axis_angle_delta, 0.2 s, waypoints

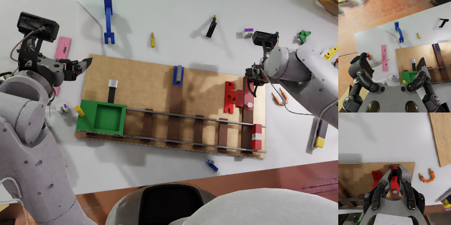R 476 -207 45, 25 -3 -97, -13 -99 0, 13. L 458 354 228, 79 -19 -58, -25 -97 -2, 121. Camera 155 195 868, 23 -14 -96, -3 -99 14

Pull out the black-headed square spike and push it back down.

right position: 0.0 0.0 0.2; gripper: 0.0
